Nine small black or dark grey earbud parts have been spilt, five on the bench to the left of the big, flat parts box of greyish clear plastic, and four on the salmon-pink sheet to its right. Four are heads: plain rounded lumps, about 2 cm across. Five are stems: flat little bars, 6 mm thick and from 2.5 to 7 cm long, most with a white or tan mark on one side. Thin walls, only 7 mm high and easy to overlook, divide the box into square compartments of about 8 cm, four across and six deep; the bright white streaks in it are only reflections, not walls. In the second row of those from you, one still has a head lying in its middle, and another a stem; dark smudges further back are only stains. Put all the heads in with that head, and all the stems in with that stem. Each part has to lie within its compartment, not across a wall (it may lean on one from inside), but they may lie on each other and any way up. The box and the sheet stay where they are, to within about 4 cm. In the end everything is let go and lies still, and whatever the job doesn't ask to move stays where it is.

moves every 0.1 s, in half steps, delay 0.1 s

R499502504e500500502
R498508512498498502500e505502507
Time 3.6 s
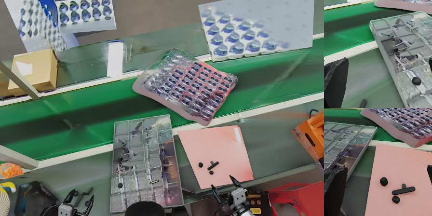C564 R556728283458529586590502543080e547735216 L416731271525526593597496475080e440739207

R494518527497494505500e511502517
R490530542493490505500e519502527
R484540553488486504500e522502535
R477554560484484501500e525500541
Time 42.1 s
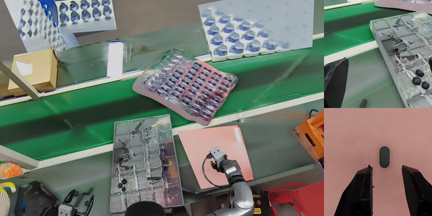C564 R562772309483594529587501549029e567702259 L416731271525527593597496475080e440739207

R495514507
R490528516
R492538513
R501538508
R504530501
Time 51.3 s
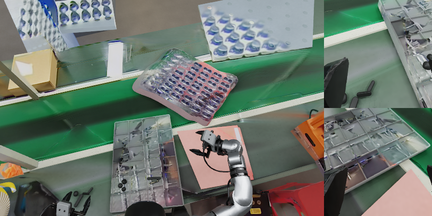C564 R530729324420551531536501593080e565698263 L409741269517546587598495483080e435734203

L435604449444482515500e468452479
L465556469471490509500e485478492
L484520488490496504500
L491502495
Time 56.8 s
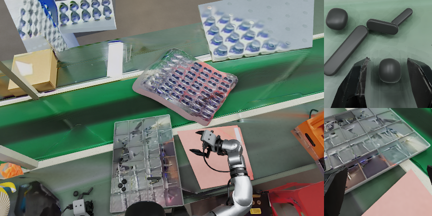C564 R530729324420551531536501593080e565698263 L405780265485570570598500520036e444737201

hold
hold
L500498498
L500496498
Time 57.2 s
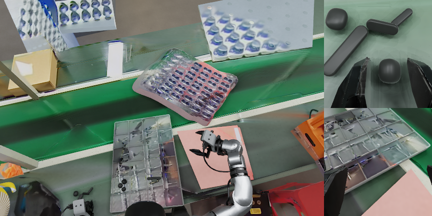C564 R530729324420551531536501593080e565698263 L405780265485571569598500521036e444737201

L500496500500500500465
L500496500500500502465
L500498500502502502478
L500498500502500500481
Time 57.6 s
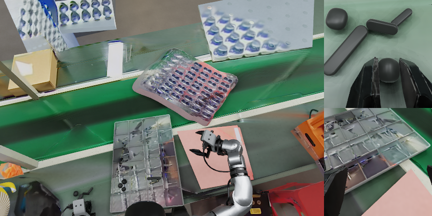C564 R530729324420551531536501593080e565698263 L405780265485571569598500521020e444737201

L500500500500500500481
L500502498500500500481
L500464498505506503490
L500426500509512507490
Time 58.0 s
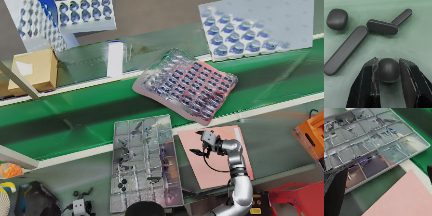C564 R530729324420551531536501593080e565698263 L405779264485571569598501520020e444736200

L527402516518520513490
L552402532525526516490
L547436527520520511490
L523466519513512506490
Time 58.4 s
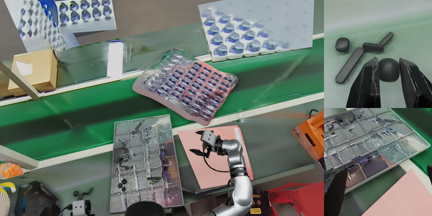C564 R530729324420551531536501593080e565698263 L410764267488562578599508509020e445733197

L509490507504504501490
L505496503
L504498501
L504500501
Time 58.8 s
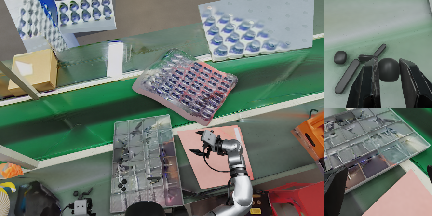C564 R530729324420551531536501593080e565698263 L411763268489561579599509508020e446733196

hold
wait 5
L517502516502512498490e491502506
L559506551499542494490e463508522
L610514584496578490490e431512547
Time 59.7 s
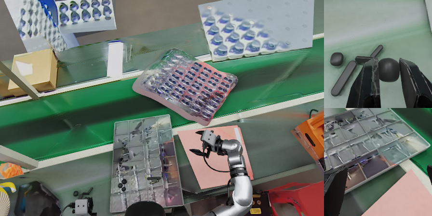C564 R530729324420551531536501593080e565698263 L414763270494560580600507503020e444733197

L642522581485602492490e409508567
L643532548476608500490e411500577
L613536512471594507490e424490571
L570534493475564508490e451488550
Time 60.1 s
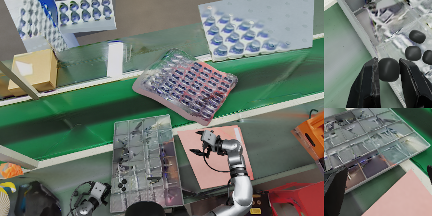C564 R530729324420551531536501593080e565698263 L436765282539566565584503446020e431734207

L531520491485532506490e476494526
L508510497494510503490
L496504503
L495500505
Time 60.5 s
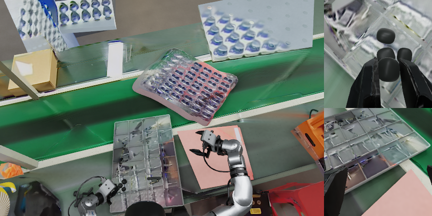C564 R530729324420551531536501593080e565698263 L443768281550572549571498430020e425733212

L495500507
L495498507
L495498505
L496500503
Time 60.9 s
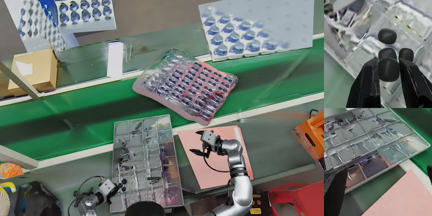C564 R530729324420551531536501593080e565698263 L443768281549572549571499430020e425733213

L496500503
hold
hold
hold
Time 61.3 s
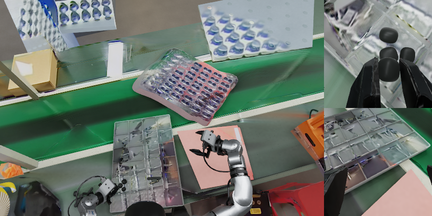C564 R530729324420551531536501593080e565698263 L443768281549572549571499430020e425732213

hold
L495510497500514500490
L493522491500528500490
L494532491500524500490
L501536492500512498490
L503526495
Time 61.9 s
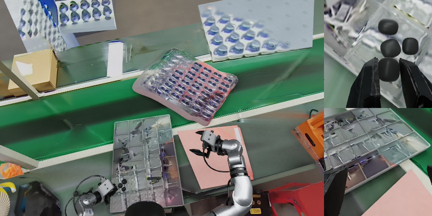C564 R530729324420551531536501593080e565698263 L441772280554572544563500423020e424732214

L504518497
L504508499500502500514
L504504499500500500509
L504502499500500500507
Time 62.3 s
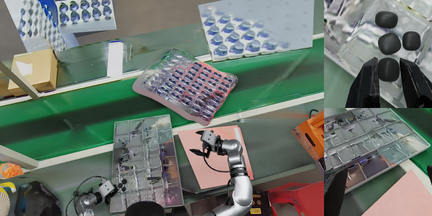C564 R530729324420551531536501593080e565698263 L442775280555572543562499422025e424733214

hold
hold
hold
L502464500
L502428500
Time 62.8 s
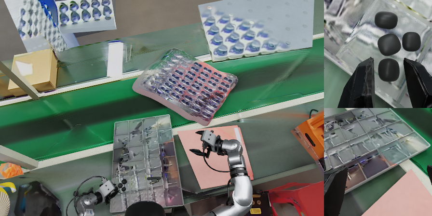C564 R530729324420551531536501593080e565698263 L442774280554572543562500422029e424732214

L500404500500500498509
L500404502502500498509
L500440500500498498506
L500470498
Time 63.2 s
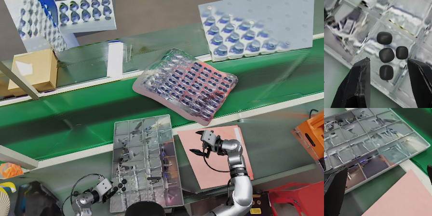C564 R530729324420551531536501593080e565698263 L442759280554572543562501422037e421729214

L500492500
L498496500
hold
hold
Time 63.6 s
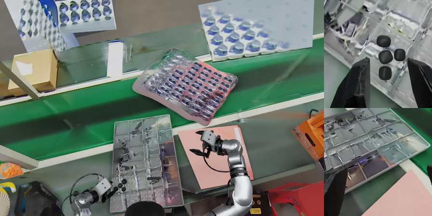C564 R530729324420551531536501593080e565698263 L442759280554572543563500422037e421729214

hold
hold
hold
hold
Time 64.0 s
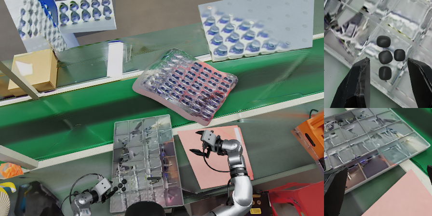C564 R530729324420551531536501593080e565698263 L442758280554572543563500422037e421729215

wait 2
L474502512501486504500e502504502
L404510533504448510500e513518506
L314522540500398514500e528536512
L248542509494356513500e539548516
L241564452483342507500e542546522
